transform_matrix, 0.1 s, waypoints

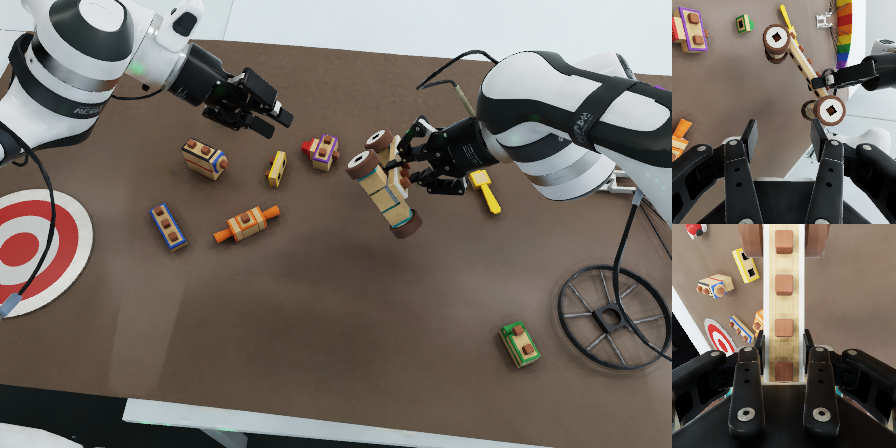R 484 -36 167, 5 71 -70, -40 -63 -67, 32. L 504 154 237, -4 -78 -63, -21 -61 77, 55. Camera -7 8 859, 49 6 -87, 10 -99 -1
right matrix: 0.915 -0.399 0.052 0.484 -0.314 -0.628 0.713 -0.036 -0.252 -0.668 -0.700 0.167; gripper: 0.032
left matrix: 0.977 -0.212 -0.041 0.504 -0.164 -0.606 -0.778 0.154 0.140 0.767 -0.627 0.237; gripper: 0.055

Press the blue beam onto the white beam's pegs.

right matrix: 0.940 -0.323 0.109 0.474 -0.312 -0.687 0.656 -0.032 -0.137 -0.651 -0.747 0.165; gripper: 0.000
left matrix: 0.991 -0.128 -0.043 0.492 -0.121 -0.705 -0.698 0.186 0.059 0.697 -0.714 0.220; gripper: 0.059
